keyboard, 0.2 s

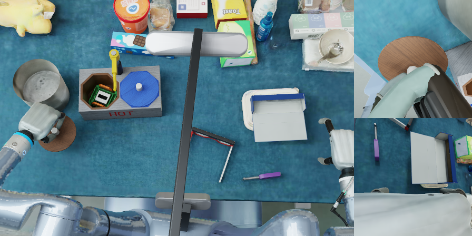R 412 1215 312, -44 84 34, -1 -38 93, 97, tips -21 77 139, -27 160 136, -31 81 85, -49 78 81, -63 79 64. L -356 1248 351, 32 94 -16, 44 0 90, 17, tips 15 100 114, 35 119 133, 29 80 71, 47 78 67, 63 84 55. Camera 1356, 0 95 30, 100 0 0

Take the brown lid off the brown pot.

L> a14 f41 s7 e3 x17
